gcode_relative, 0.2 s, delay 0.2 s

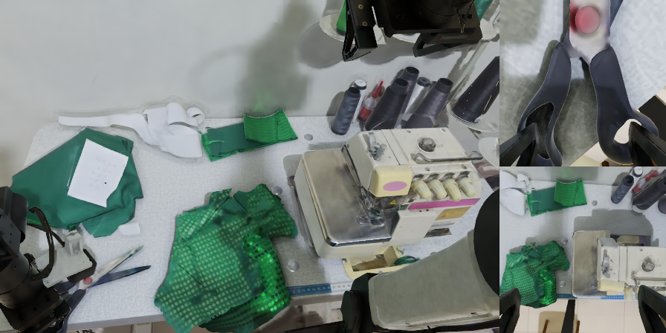R 276 -266 413, 45 -1 -89, 1 -100 2, 98. L 162 242 16, 0 1 -100, -81 -58 0, 75. Camera -81 -2 640, 62 -19 -76, -19 -98 9

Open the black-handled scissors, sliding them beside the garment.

T1 G91 G1 X0.0 Y0.0 Z0.0 A0.0 B0.0 C0.0 S98.2
T2 G91 G1 X-2.0 Y0.1 Z0.0 A-0.2 B0.7 C0.1 S75.9
